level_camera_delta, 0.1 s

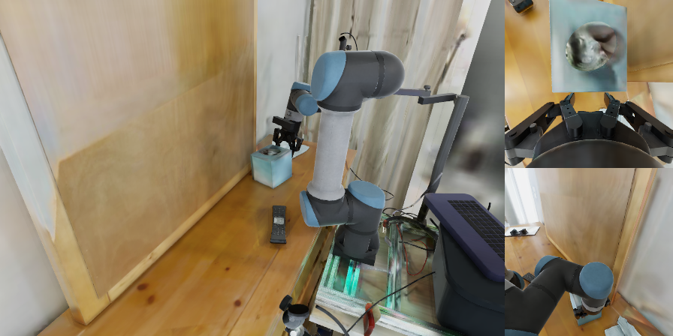R 136 608 1230, -21 97 -8, -74 -10 67, 62. Camera 704, 0 49 87, 100 0 0

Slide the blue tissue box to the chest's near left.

R455501463501482499501
